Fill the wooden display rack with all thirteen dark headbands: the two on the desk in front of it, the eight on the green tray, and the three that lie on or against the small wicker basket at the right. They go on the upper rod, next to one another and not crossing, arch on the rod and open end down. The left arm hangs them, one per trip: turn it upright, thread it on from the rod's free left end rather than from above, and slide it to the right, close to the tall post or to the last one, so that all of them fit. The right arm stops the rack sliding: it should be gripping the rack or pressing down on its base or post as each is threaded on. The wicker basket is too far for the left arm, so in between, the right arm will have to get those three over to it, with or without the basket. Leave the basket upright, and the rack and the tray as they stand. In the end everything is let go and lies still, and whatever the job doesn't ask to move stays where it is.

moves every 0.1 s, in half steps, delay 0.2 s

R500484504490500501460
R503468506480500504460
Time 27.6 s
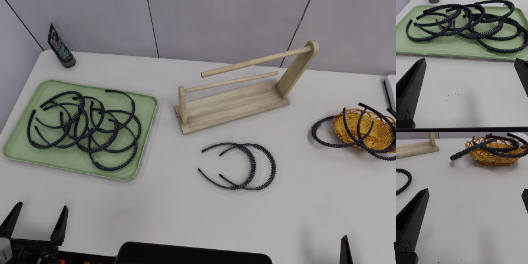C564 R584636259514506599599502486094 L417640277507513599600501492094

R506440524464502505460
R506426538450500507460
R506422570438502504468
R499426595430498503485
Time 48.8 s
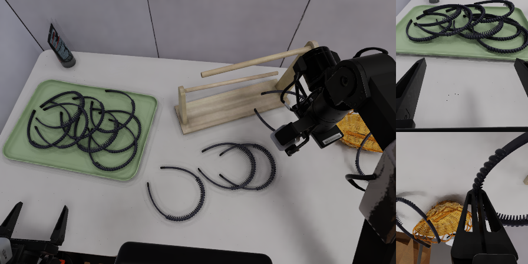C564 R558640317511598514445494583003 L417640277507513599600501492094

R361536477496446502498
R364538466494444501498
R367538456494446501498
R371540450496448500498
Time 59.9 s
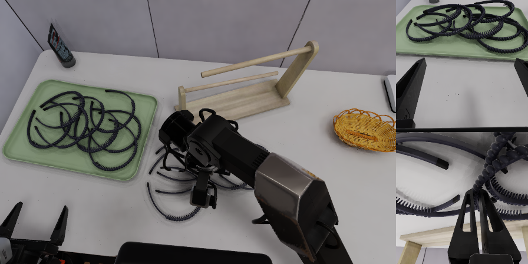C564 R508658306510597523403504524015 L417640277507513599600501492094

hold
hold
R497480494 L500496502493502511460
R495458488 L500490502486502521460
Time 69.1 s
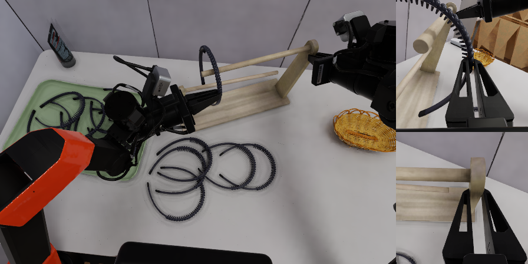C564 R565611354474550582595500531011 L516611328593487535530469410005

L621510529494502499496
L624510533
L624510535
L615512531496502500496
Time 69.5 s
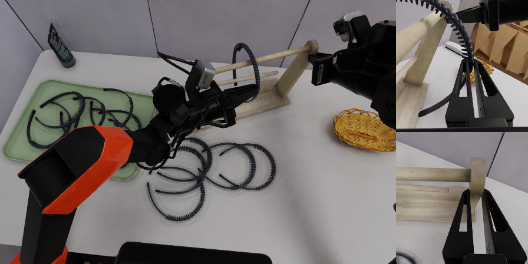C564 R565611354474550582595500531011 L538611333593487535529463411005

L605514528
L580514523
L560516517
L537520511
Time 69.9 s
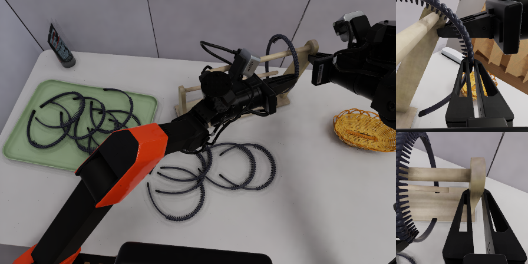C564 R565611354474550582595500531011 L558611338593487535528462412005

L522518504
L510512501
L504504500
hold
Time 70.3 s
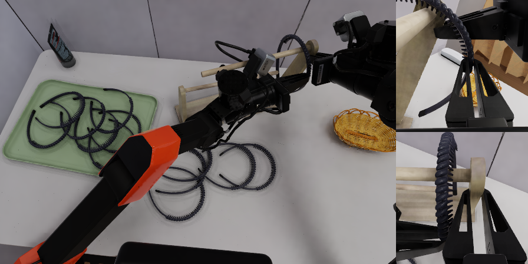C564 R565611354474550582595500531011 L562614340593488535528462412005

hold
L502496498
hold
hold
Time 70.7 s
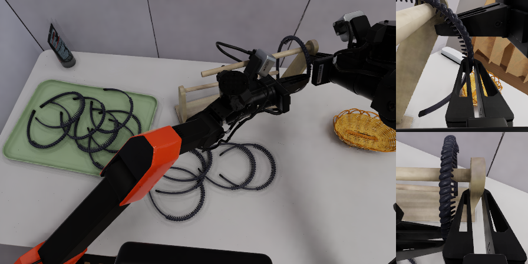C564 R565611354474550582595500531011 L562614340593488535528462412005

hold
hold
hold
L500500500500500500514
L500500500500500500513
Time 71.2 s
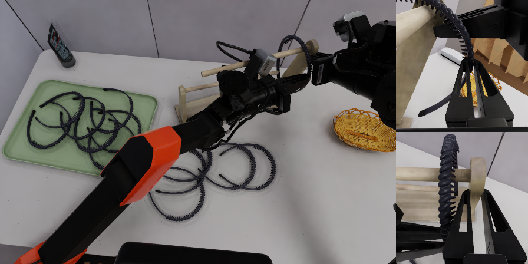C564 R565611354474550582595500531011 L563614340593488535528462412005

L500500500500500500510
hold
hold
hold
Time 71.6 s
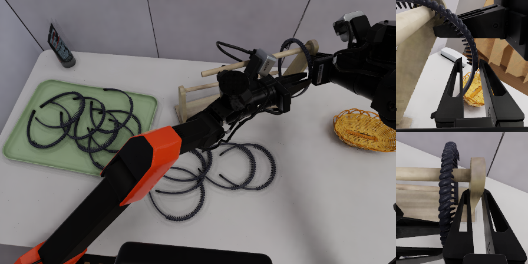C564 R565611354474550582595500531011 L563614340593488535528462412017

L485502493
L471504489
L441516473500502518500
L418520461499504534500
L394520458503506550500
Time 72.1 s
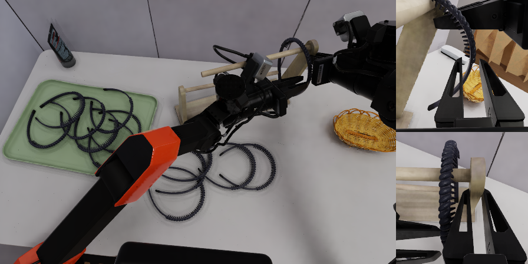C564 R565611354474550582595500531011 L559618337594492534529463412017

L380516459506508560500
L366520462506510562500
L358524467508510560500
L351526478507510556500
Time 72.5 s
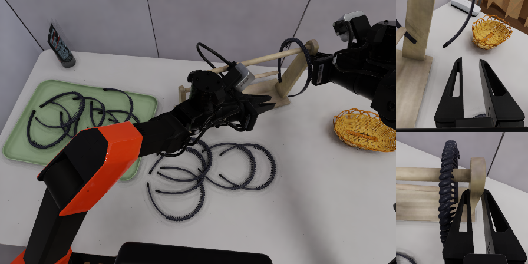C564 R565611354474550582595500531011 L538627329591530528535480409017

L352528484507512554500
L351524494507512550500
L351520500504512546500
L352514506504512542500
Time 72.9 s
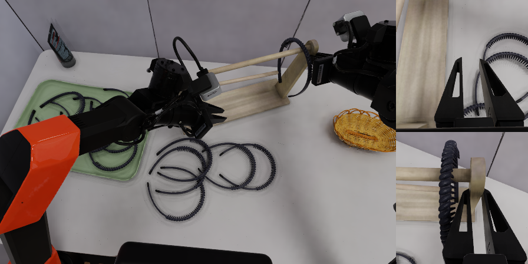C564 R565611354474550582595500531011 L509635326575562524530500405017

L354508512504512538500
L353506516501510536500
L353506518501510534500
L353506520501508532500
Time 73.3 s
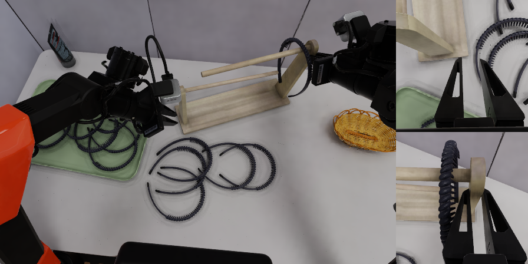C564 R565611354474550582595500531011 L480639327556581518517510402017

L353506520499508530500
L353506520496508526500
L355510518494506525500
L353514514492506523500
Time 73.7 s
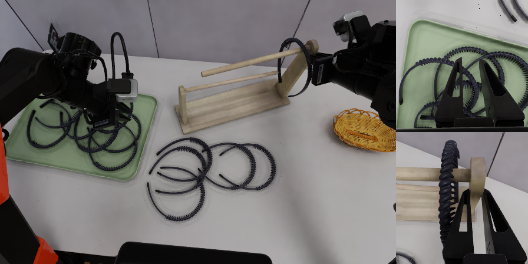C564 R565611354474550582595500531011 L451639330539591515506514401017

L352514510492506519500
L356518505492502517500
L359522499491502515500
L385522495491502511500
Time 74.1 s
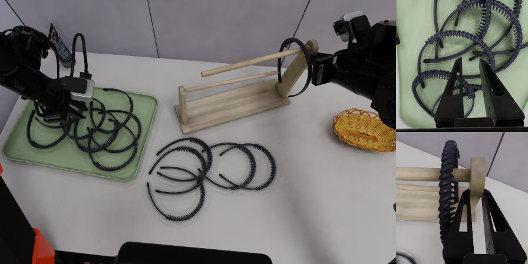C564 R565611354474550582595500531011 L422641332526596510498511401017

L403524495493498507500
L437522496494498505500
L462520498
L482512498
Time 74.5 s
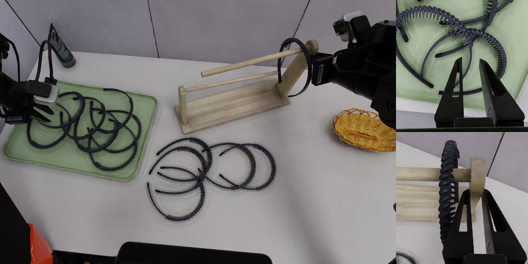C564 R565611354474550582595500531011 L403644331520598506496507400017

L494508499
L496504498
L496502500
L498502500
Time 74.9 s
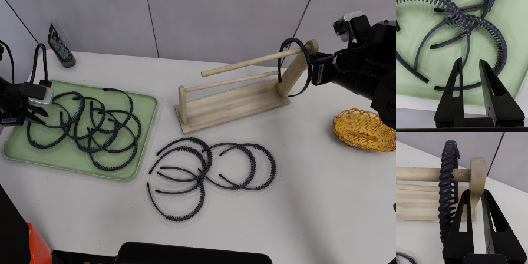C564 R565611354474550582595500531011 L402645331520598505496506400017

L498504498
hold
hold
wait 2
L502524502498502502500
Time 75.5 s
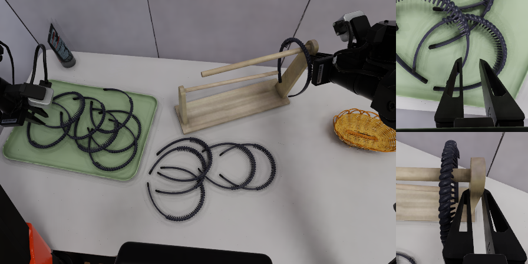C564 R565611354474550582595500531011 L401646331520598505496506400017

L504548504
L510556499
L514550497
L510534497
L508522499
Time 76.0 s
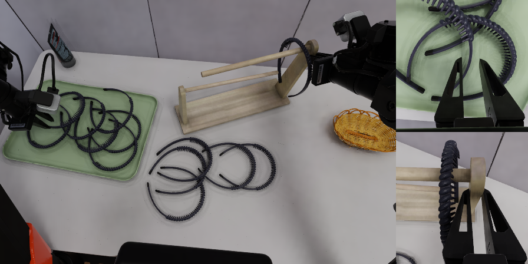C564 R565611354474550582595500531011 L402656332519598504496505400017

L506510499
L506502499
L504498500500500500483
L502498500500500500483
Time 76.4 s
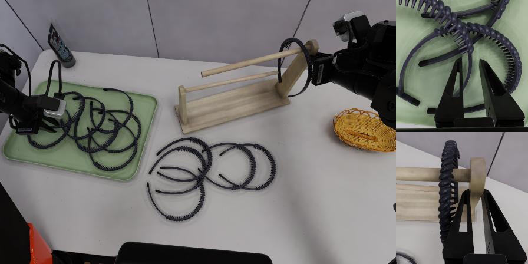C564 R565611354474550582595500531011 L402658331519598504496505400017

L502498500500500500494
hold
hold
hold
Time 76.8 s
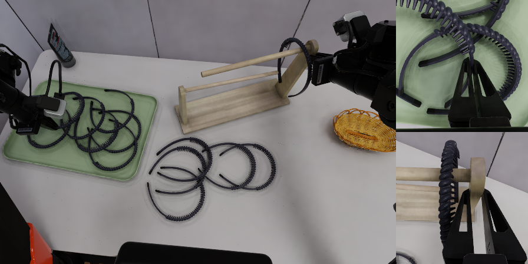C564 R565611354474550582595500531011 L402658331519598504496505400002

L502488500
L500476500
L500454502
L498438502
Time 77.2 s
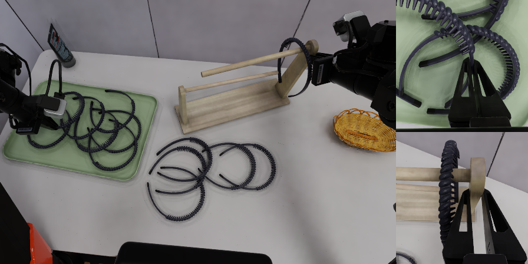C564 R565611354474550582595500531011 L403657331519598503496504400002

L498430504
L498430504
L499460506
L497488506
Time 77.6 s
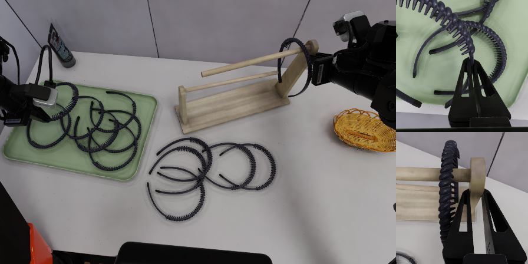C564 R565611354474550582595500531011 L403643331519598504495505400002

L498504502
L498504500
hold
hold
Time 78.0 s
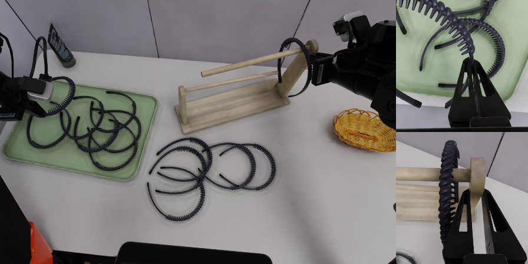C564 R565611354474550582595500531011 L403641331519598504495505400002

L509490515506496497499
L519478528512492497499
L544474558525486490499
L568478582535482485499
L591474590542482476499
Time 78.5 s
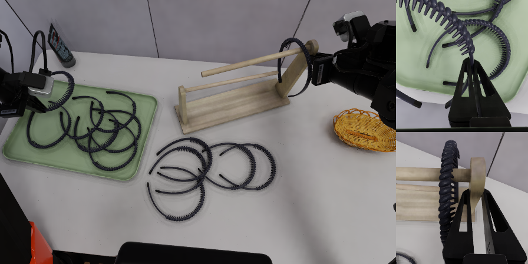C564 R565611354474550582595500531011 L406639337521597513503513401002

L608466584543482470499
L620456563543486462499
L629450548542492456499
L630442518536498452499
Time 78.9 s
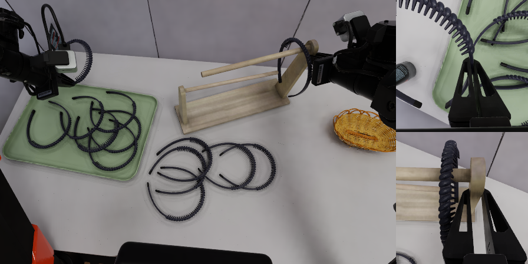C564 R565611354474550582595500531011 L426634356536583543524537410002

L632436498533502449499
L629434466529510447499
L623434444525516447499
L611436419517520448499
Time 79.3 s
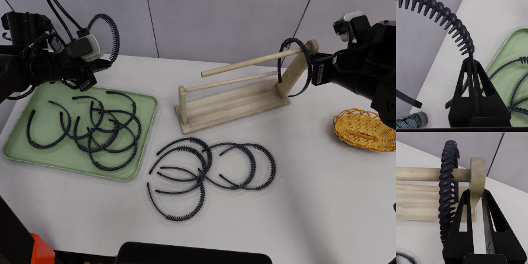C564 R565611354474550582595500531011 L452622358560553559540544420002

L600438406515524450499
L584442390512526455499
L573448381510530457499
L559456380507530463499
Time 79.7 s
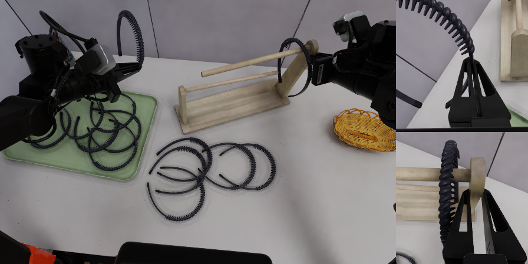C564 R565611354474550582595500531011 L473610342582522553543536417002

L548466385505528469499
L553488425504520480499
L561508462503512490499
L570524497500504496499
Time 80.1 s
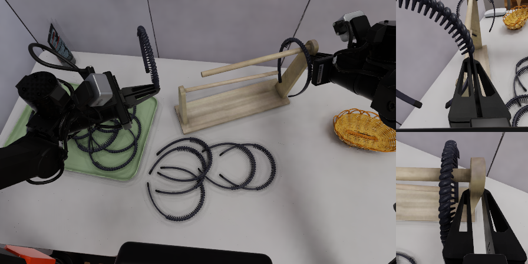C564 R565611354474550582595500531011 L484602322593500537535531412002

L572534513
L570536520
L566536520
L556550517
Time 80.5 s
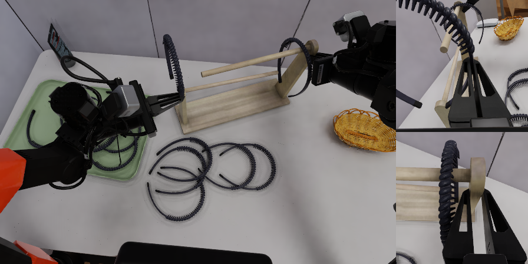C564 R565611354474550582595500531011 L497607323593498536535530411002

L550562515498500498499
L554560519490500497499
L562554520484500498499
L578536515479500494499
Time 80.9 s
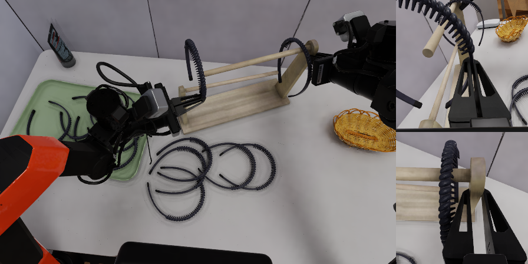C564 R565611354474550582595500531011 L507615326593497536536528411002

L593524505475500492499
L611514508481500494499
L620508519490500497499
L623506529494500497499
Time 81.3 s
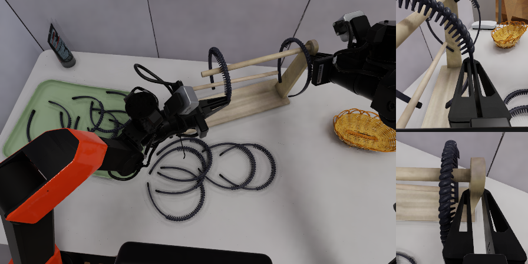C564 R565611354474550582595500531011 L524619329592498538538513408002

L624510533
L617512531496502498499
L609514528
L584512520498502498499
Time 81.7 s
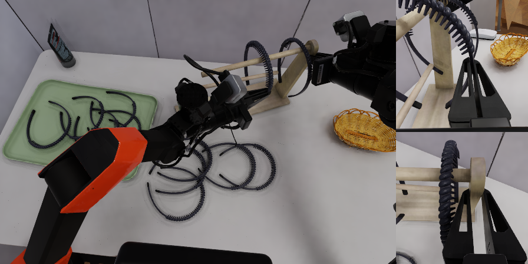C564 R565611354474550582595500531011 L546618335592497539539509408002

L564512514
L539516508
L520516504
L508512501
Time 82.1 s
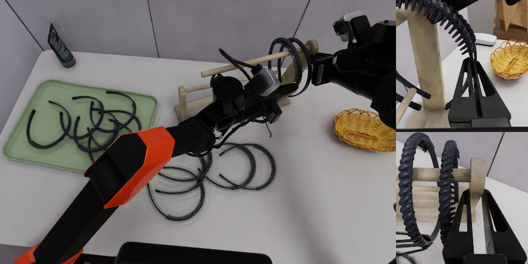C564 R565611354474550582595500531011 L559620338593497538538508408002

L504504500
hold
hold
hold
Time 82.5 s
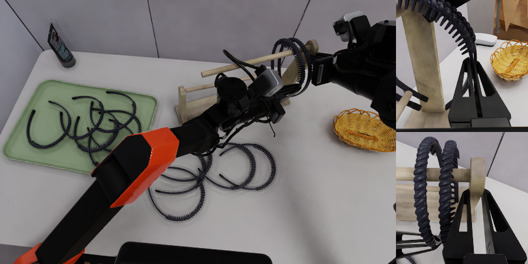C564 R565611354474550582595500531011 L560621338592497538538508408002

hold
L502500498498500500516
L502500500500500500516
L500500500500500500512
hold
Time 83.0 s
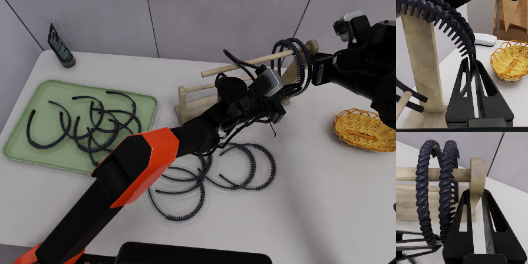C564 R565611354474550582595500531011 L560621338592497538538507408015

hold
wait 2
L481500492
L462500485
L438506462498504518500
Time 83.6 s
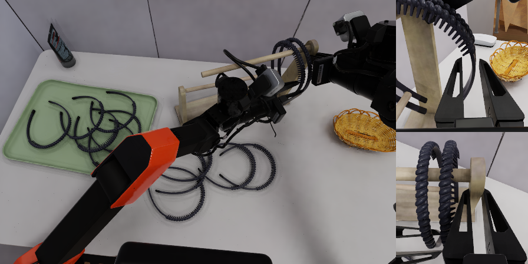C564 R565611354474550582595500531011 L560622338592498538538507408017

L422502443495508535500
L392496444498510548500
L369494454503510556500
L353500478505508556500
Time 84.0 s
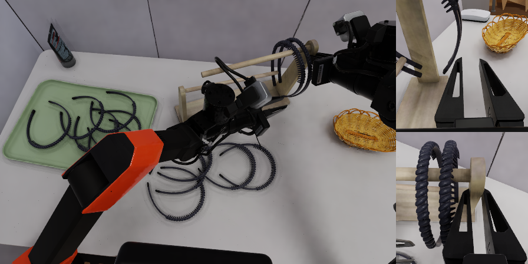C564 R565611354474550582595500531011 L547628328592520533531514406017

L350502488509508551500
L351504496510508545500
L353508500508508543500
L354510504508508541500
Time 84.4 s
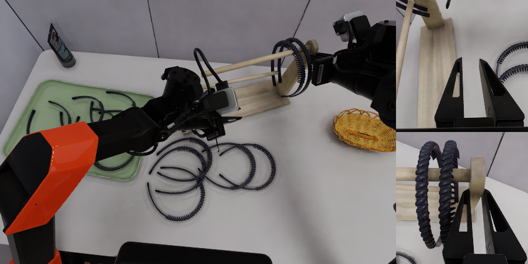C564 R565611354474550582595500531011 L518632326580552530516530406017

L354510506508508539500
L354504508507510535500
L354504508507510535500
L356502509505510534500
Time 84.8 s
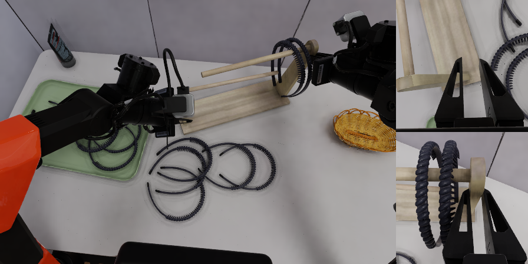C564 R565611354474550582595500531011 L489636327563572528498537407017

L358502507505512532500
L356502507503512532500
L356504505501512530500
L356504503501512528500
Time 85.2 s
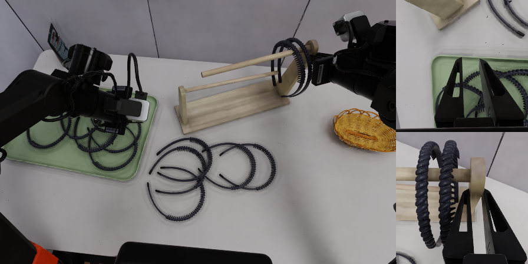C564 R565611354474550582595500531011 L461638328547585525478538410017

L354508502499512528500
L357512497494512525500
L357514495492512523500
L357518491490514521500
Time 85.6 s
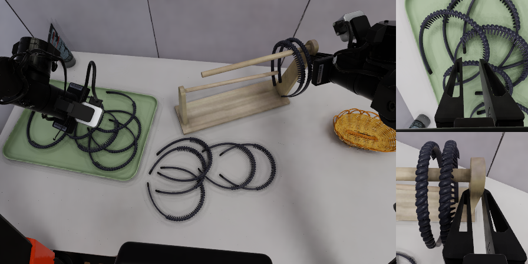C564 R565611354474550582595500531011 L432639328532592521460533415017

L358522487490514519500
L364530483487512515500
L367534478485512511500
L389536478487510507500
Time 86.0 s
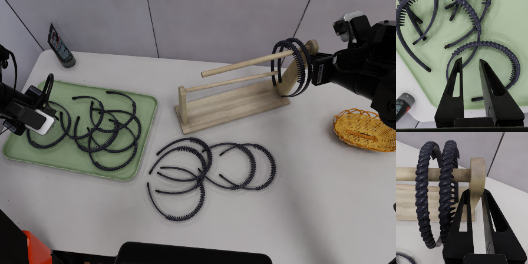C564 R565611354474550582595500531011 L404642326520597513446522419017

L410536480488506505500
L445530487492504503500
L467524493494500503500
L486514497
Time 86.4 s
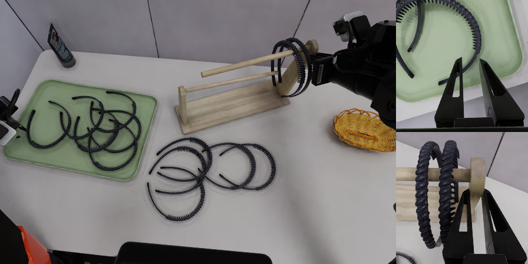C564 R565611354474550582595500531011 L386649322516599505440514421017

L496506498
hold
hold
hold
